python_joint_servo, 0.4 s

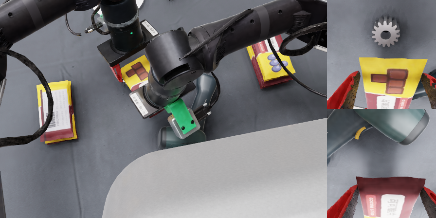R joints 26 171 -70 -22 -89 -100, 373 17 102, 8 9 -99, -36 93 5, 66. L joints -29 173 -109 -4 88 -85, 450 48 95, -27 -6 -96, 36 -93 -5, 69. Camera 156 57 785, 27 -6 -96, -22 -98 0
right.servo_j([0.455, 2.979, -1.218, -0.380, -1.554, -1.748])
right.gripper.move(0.066)
left.servo_j([-0.514, 3.012, -1.907, -0.063, 1.534, -1.488])
left.gripper.move(0.069)

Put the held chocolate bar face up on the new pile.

right.servo_j([0.454, 2.967, -1.204, -0.386, -1.557, -1.737])
right.gripper.move(0.025)
left.servo_j([-0.572, 2.967, -1.863, -0.098, 1.550, -1.450])
left.gripper.move(0.092)
